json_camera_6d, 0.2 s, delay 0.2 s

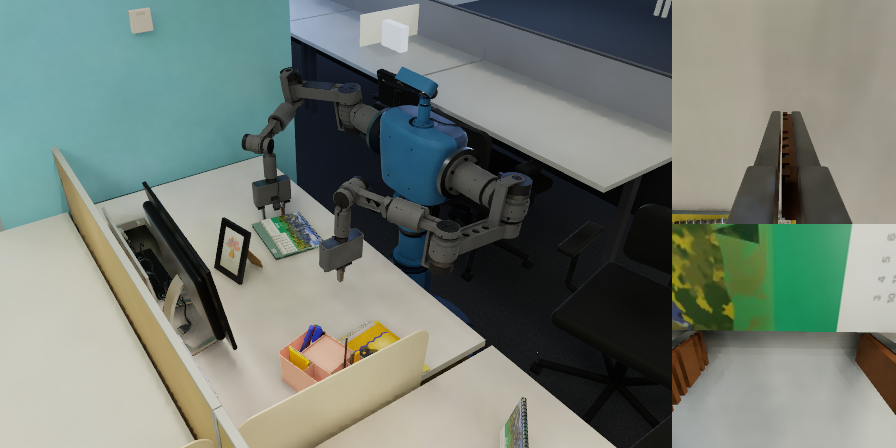R -234 -33 2269, 0 82 57, -90 25 -36, 68. L 13 165 1862, -2 81 59, 81 -33 48, 0. Camera 1269, 0 -83 -56
{"right": {"position": [-0.234, -0.033, 2.269], "rotation": [0.436, 0.509, -0.742, -0.900, 0.250, -0.357], "gripper": 0.068}, "left": {"position": [0.013, 0.165, 1.862], "rotation": [-0.582, -0.491, 0.648, 0.812, -0.327, 0.483], "gripper": 0.000}}

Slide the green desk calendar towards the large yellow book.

{"right": {"position": [-0.211, 0.003, 2.217], "rotation": [0.482, 0.495, -0.723, -0.876, 0.275, -0.396], "gripper": 0.068}, "left": {"position": [0.013, 0.165, 1.862], "rotation": [-0.582, -0.491, 0.649, 0.813, -0.327, 0.482], "gripper": 0.000}}
